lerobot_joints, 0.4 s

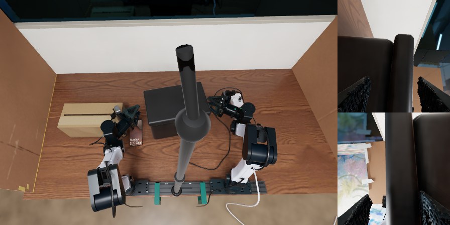R joints -10 101 38 74 -73 102, 380 -158 247, 45 89 3, 0 3 -100, 54. L joints 12 73 21 47 50 -90, 345 202 231, 80 -59 -5, 6 0 100, 55. Camera -90 42 1019, 47 0 -88, -1 -100 -1
{"right_j1.pos": -9.7, "right_j2.pos": 100.5, "right_j3.pos": 38.4, "right_j4.pos": 73.8, "right_j5.pos": -73.5, "right_j6.pos": 101.9, "right_grip.pos": 58, "left_j1.pos": 11.6, "left_j2.pos": 72.6, "left_j3.pos": 21.4, "left_j4.pos": 47.3, "left_j5.pos": 49.6, "left_j6.pos": -89.7, "left_grip.pos": 59}

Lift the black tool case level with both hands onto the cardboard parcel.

{"right_j1.pos": -10.7, "right_j2.pos": 101.6, "right_j3.pos": 38.1, "right_j4.pos": 73.8, "right_j5.pos": -67.2, "right_j6.pos": 101.8, "right_grip.pos": 56, "left_j1.pos": 11.8, "left_j2.pos": 71.6, "left_j3.pos": 22.8, "left_j4.pos": 47.3, "left_j5.pos": 49.8, "left_j6.pos": -90.3, "left_grip.pos": 58}
